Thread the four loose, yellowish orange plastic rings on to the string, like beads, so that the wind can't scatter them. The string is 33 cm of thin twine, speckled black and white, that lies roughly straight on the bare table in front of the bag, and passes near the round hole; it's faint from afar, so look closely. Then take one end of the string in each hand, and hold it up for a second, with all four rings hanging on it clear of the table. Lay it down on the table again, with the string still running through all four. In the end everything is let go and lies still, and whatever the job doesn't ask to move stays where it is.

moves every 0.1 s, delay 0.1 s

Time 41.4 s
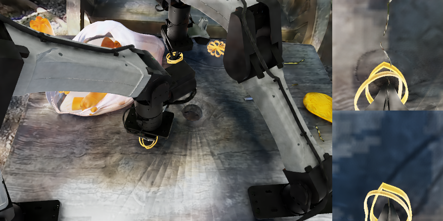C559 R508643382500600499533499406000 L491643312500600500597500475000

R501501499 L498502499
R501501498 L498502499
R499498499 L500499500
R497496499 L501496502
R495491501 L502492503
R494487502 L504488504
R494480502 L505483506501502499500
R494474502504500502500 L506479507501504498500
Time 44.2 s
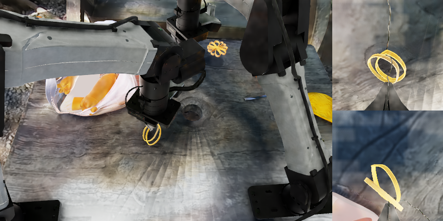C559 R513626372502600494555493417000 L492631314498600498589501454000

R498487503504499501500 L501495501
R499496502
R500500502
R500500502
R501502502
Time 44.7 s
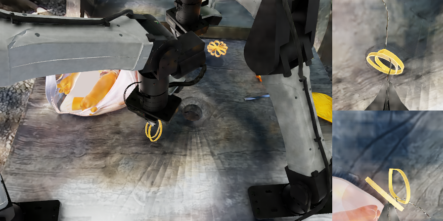C559 R512621373500600498556499417000 L493629315500600499588500453000

R501503502
R502504501
R501505500
R501505499
R501505499
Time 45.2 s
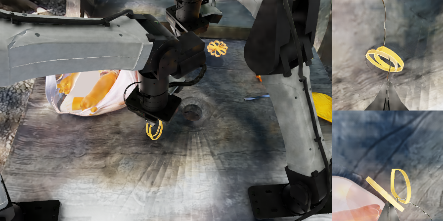C559 R512620374500600500556500417000 L493629315500600499588500453000

R501505499
R500504499495502507500
R499504498491504514500
R499503495486505520500
R500502495484506524500
R499501495483506526500
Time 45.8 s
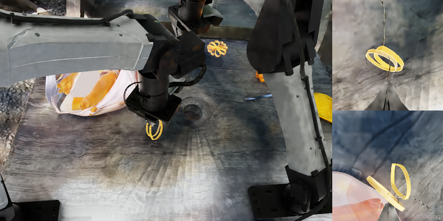C559 R512620373489599494554500416000 L493629315500600499588500453000

R495500493483505528500
R492498492484504529500
R492498492484504529500
R492496493484505530500
R492494494484506530500
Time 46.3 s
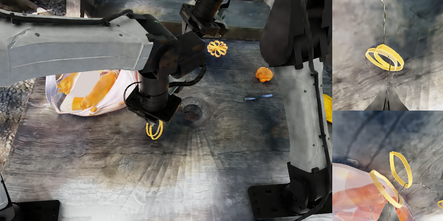C559 R513620373458588477546499411000 L493629315500600499588500453000

R492496495488504523500
R493498496492502516500
R494501496494501510500
R496503496495501507500
R498505497495501506500
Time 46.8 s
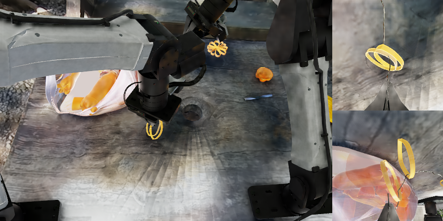C559 R511618372444579473544500410000 L493629315500600499588500453000

R499505497495501505500
R500503498497501504500
R501502500498501502500
hold
hold
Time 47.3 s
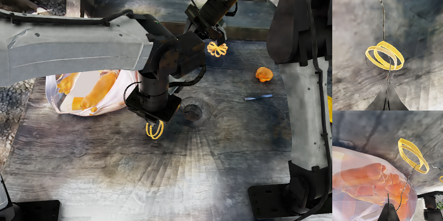C559 R511620371441575470543498410000 L493629315500600499588500453000

hold
hold
hold
hold
hold
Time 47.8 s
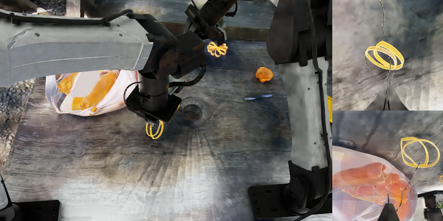C559 R511620371440575470543498410000 L493629315500600499588500453000

hold
R500498501
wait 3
R502493497503499495500 L500492499
R504488493506498489500 L499484498500502500500
R507481488509496485500 L501474498501504499500
R508471483510496482500 L506463499503505496500
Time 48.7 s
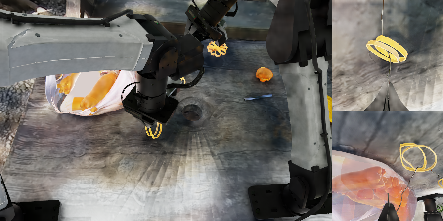C559 R513621371446579471544497410000 L489628313494600495588503453000

R508461476512495481500 L510455499504507494500
R510460473513495481500 L510452497505509493500
R515465469512496481500 L510454494504510494500
R518471466510497480500 L509457491504512494500
R521477462510497479500 L509461490504512494500
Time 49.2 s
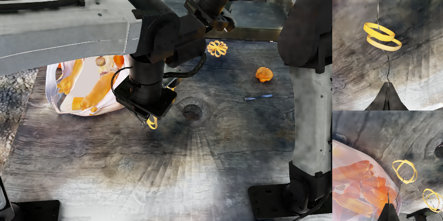C559 R515607362464591480550501413000 L488613309495600496584502446000

R522479460511497479500 L507464489503513494500
R523482459512497479500 L506469486503514495500
R524483459512497480500 L505473484503515495500
R524488460513497480500 L504478482503515495500
R525491461514498480500 L503481483503515495500
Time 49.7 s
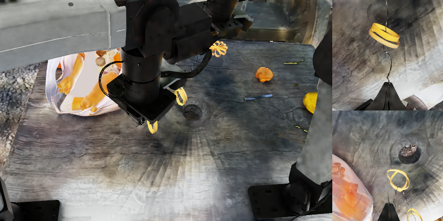C559 R521602347485598488555498417000 L487605303496600497576501435000

R524494462511499485500 L501487483502514496500
R523496467508501490500 L499493484501513498500
R519497476505502494500 L498498488500511499500
R516499479504501496500 L499499490500509499500
R513500479503501497500 L500499491501508499500
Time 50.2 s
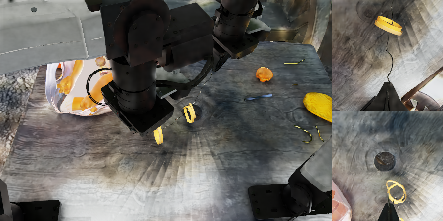C559 R527600334498600496557498418000 L487601297499600499567500426000

R512499479503500497500 L501498492501508499500
R510498482503500497500 L501498493501507499500
R508498487503500498500 L501498496501506499500
R508499488503500498500 L501498496501505499500
R508500488503500497500 L501498496501505499500
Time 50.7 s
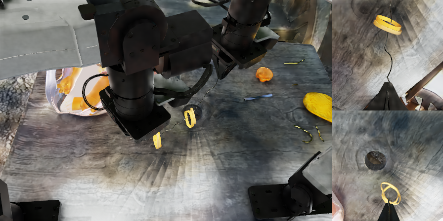C559 R529600329498600496556498417000 L486601295498600499562500422000

R508500487503500497500 L501498496501505499500
R509500487503500498500 L501498496501506499500
R509500487503500498500 L501498496501505499500
R508500490503500498500 L502498497501505499500
R506500493503500498500 L502498498501504499500
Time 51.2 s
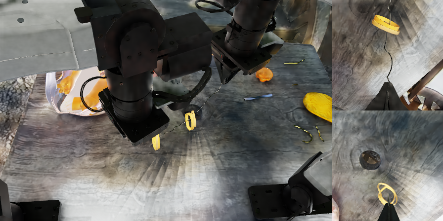C559 R531600326498600496556498417000 L486601294498600499559500420000

R505500494502500498500 L502498499501503499500
R505500495502500497500 L502498499
R505500495502500497500 L502498499
R505500496 L502498499
R504500498
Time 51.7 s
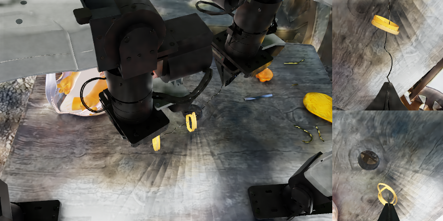C559 R531600325499600497557498418000 L486601293499600499558500418000

R502500499
hold
hold
hold
hold
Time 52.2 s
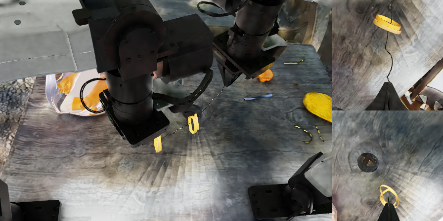C559 R532599324501600499556499417000 L486601293499600499557500418000

hold
hold
hold
hold
hold
